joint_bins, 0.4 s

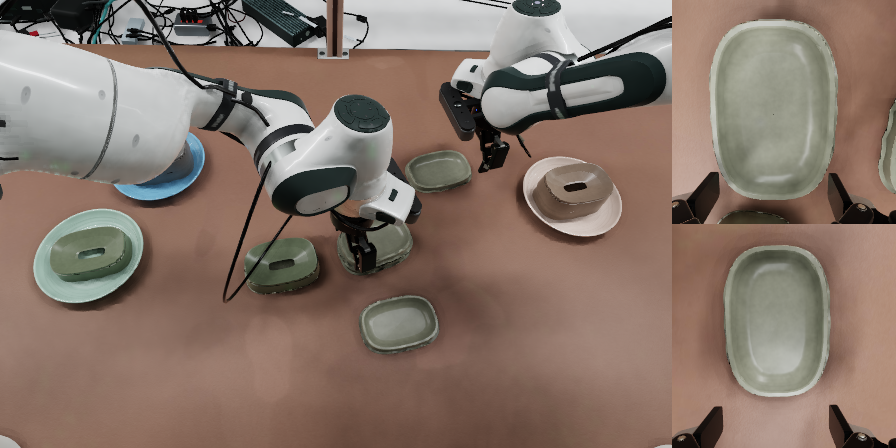R joints 3 42 19 -98 -18 136 -75, 631 -297 36, 0 0 -100, 96 27 0, 88. L joints -38 44 -20 -94 19 133 1, 398 -30 42, 0 -1 -100, -92 -39 1, 88. Camera 0 0 802, 51 0 -86, 1 -100 1

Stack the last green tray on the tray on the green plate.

128 128 128 128 128 128 128 255 141 104 121 96 126 134 132 254
